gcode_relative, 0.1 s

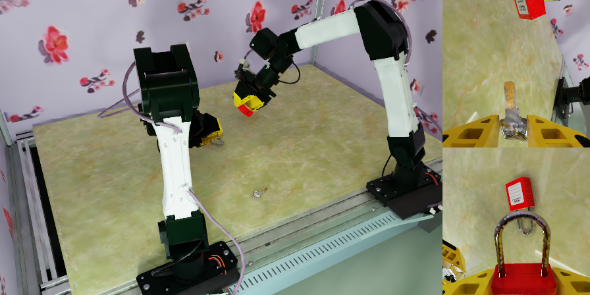R 393 -44 112, 9 68 -73, 16 -73 -67, 38. L 308 84 106, 1 -92 -40, -45 -36 82, 20. Camera -492 481 693, 72 -37 -58, -46 -89 0

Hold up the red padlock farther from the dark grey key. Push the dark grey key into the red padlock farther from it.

T1 G91 G1 X-4.2 Y3.3 Z6.5 A4.1 B0.1 C0.3 S0.0
T2 G91 G1 X-3.2 Y-5.3 Z3.2 A-2.0 B1.5 C-0.1 S0.0
